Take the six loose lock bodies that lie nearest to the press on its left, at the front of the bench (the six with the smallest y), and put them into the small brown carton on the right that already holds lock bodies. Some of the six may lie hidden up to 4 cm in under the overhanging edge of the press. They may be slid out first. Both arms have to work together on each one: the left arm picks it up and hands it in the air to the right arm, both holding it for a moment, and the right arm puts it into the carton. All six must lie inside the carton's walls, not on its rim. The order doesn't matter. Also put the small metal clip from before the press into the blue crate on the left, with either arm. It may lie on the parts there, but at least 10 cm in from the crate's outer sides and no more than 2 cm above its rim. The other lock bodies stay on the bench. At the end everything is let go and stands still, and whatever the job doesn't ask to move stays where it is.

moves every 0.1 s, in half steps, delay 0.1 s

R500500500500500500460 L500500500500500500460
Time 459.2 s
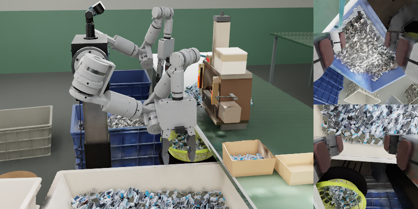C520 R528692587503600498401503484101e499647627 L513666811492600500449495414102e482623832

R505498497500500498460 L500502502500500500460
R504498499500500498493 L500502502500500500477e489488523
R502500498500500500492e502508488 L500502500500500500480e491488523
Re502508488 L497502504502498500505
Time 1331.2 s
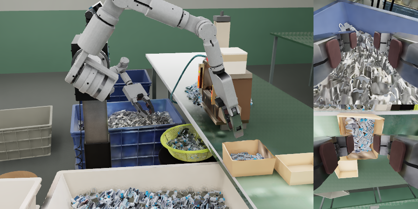C520 R586653578533594513484491598053e474518568 L489734827551556435421500438053e395678828

L497472504
L499472504
L499472504
L497472504502500500505
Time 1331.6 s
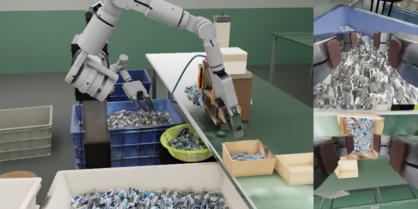C520 R586653578533594513484491598052e474518568 L488728827551556435421499438051e395678829

L497474506
L497484504
L500496502
hold
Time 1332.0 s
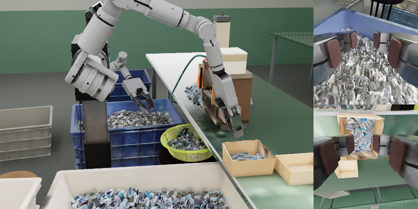C520 R586653578533594513484491598052e474518568 L488724828551557435421500438049e395677830

L500500500500500500505
hold
hold
hold
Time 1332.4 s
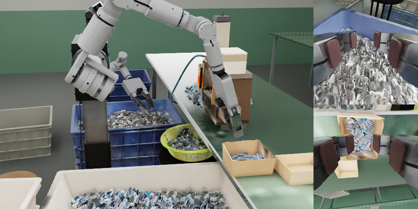C520 R586653578533594513484491598053e474518568 L488724828551557435421500438049e395677830

L500500500500500500506
hold
hold
hold
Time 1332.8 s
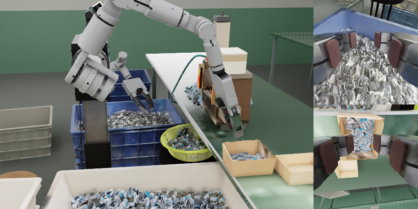C520 R586653578533594513484491598053e474518568 L488724828551557435421500438052e395677830

hold
L500500500498500500506
hold
hold
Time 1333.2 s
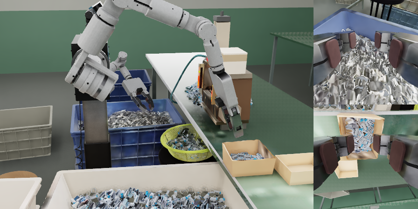C520 R586653578533594513484491598052e474518568 L488724828551557435422500438055e395677830

hold
hold
L500500500500500500505
hold
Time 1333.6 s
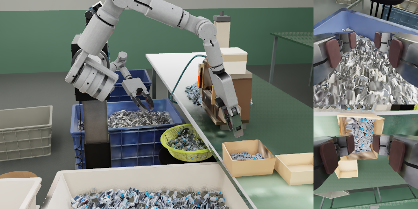C520 R586653578533594513484491598052e474518568 L488724828551557435422500438055e395677830

hold
hold
hold
hold
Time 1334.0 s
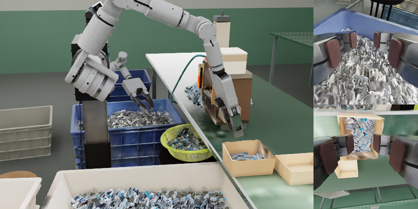C520 R586653578533594513484491598053e474518568 L488724828551557435422500438053e395677830

hold
hold
hold
L500500500500500500505
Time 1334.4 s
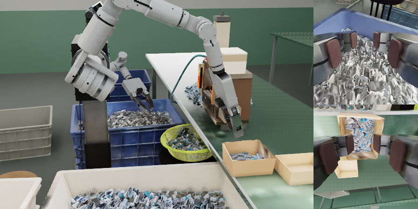C520 R586653578533594513484491598052e474518568 L488724828551557435422500438051e395677830

hold
hold
hold
hold
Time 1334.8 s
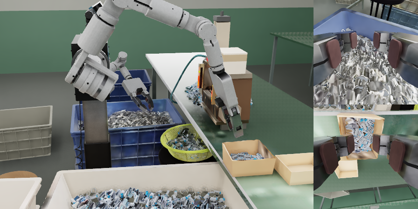C520 R586653578533594513484491598052e474518568 L488724828551557435422500438049e395677830

L500500500500500500506
hold
hold
hold
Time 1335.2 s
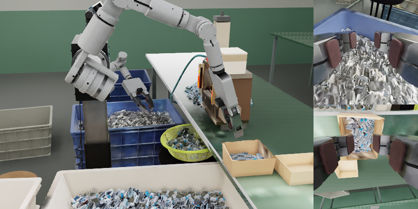C520 R586653578533594513484491598052e474518568 L488724828551557435422500438051e395677830

hold
L500500498500500500506
hold
hold
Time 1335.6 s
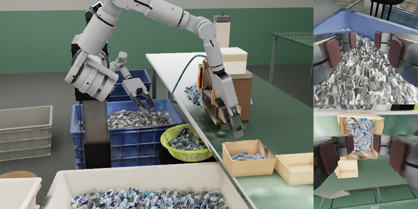C520 R586653578533594513484491598053e474518568 L488724828551557435422500438053e395677830

hold
L500500500500500500506
hold
hold
